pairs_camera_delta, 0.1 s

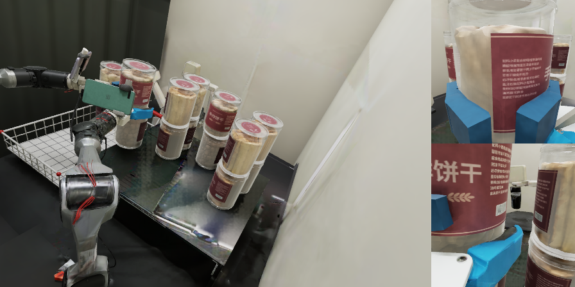R -308 -145 915, 12 -46 88, 94 33 5, 109. L -305 -187 881, 98 10 20, 11 54 -83, 113. Camera 800, 29 -81 -51

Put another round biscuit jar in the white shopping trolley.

R: position x=-5 y=-29 z=+11 rotation rx=+1.1 ry=-0.6 rz=-2.1 grip=-23 | L: position x=-7 y=-31 z=+10 rotation rx=+1.6 ry=-1.1 rz=-1.4 grip=-27
